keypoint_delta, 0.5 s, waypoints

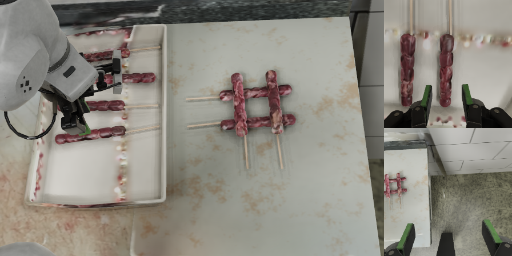R 341 306 339, 2 88 48, 100 1 -6, 91. L -310 779 477, -1 100 0, 15 0 -99, 45. Camera 856, -11 86 49, 99 12 0

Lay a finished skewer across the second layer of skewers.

R500500500496500500505500500 L491559500499500505508500497
